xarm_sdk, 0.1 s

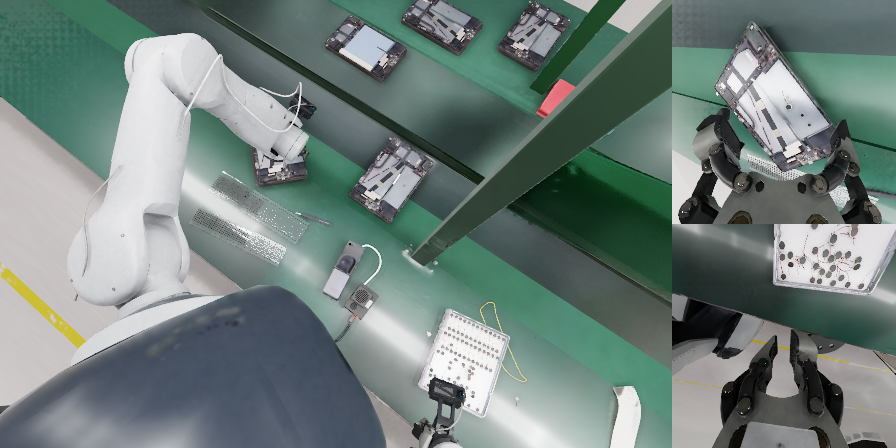R 271 -272 122, 13 11 -98, 64 -77 0, 17. L 356 546 63, 17 43 -89, 45 -84 -32, 121. Camera 199 14 1029, 14 24 -96, 85 -52 0
right.set_servo_cartesian([271.1, -272.1, 121.9, -179.8, -10.1, 39.8])
right.set_gripper_position(118)
left.set_servo_cartesian([356.5, 545.8, 63.3, -160.2, -19.4, 21.3])
left.set_gripper_position(850)

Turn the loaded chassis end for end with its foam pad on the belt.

right.set_servo_cartesian([271.3, -272.1, 121.8, -179.9, -10.2, 39.8])
right.set_gripper_position(122)
left.set_servo_cartesian([353.7, 534.4, 63.6, -160.9, -18.2, 12.4])
